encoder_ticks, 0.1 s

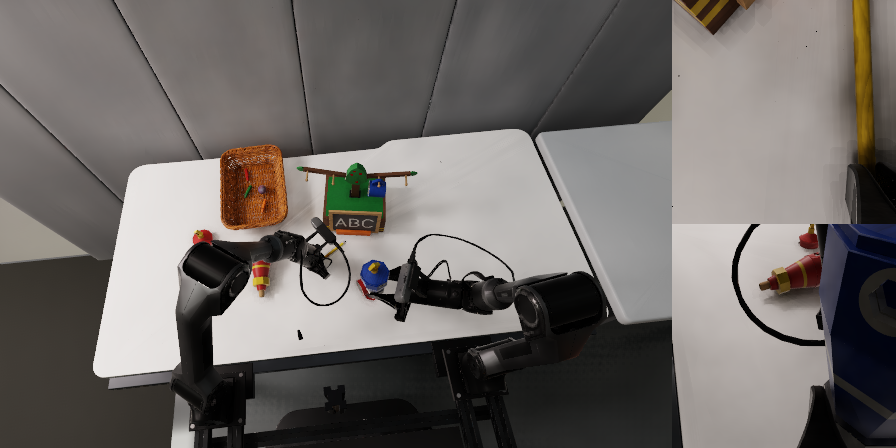R joints 9 89 -8 -64 -56 12, 191 -90 138, 34 83 -43, 93 -38 1, 43. L joints -34 116 -60 -11 15 31, 319 47 13, 20 -28 -94, -82 -57 0, 6. Camera -80 21 982, 47 -3 -88, -9 -100 -1
2151,3063,1952,1316,1416,2185,43,1656,3373,1366,1918,2218,2404,6

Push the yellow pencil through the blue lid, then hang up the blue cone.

2151,3063,1952,1318,1416,2185,30,1653,3351,1361,1944,2244,2382,0
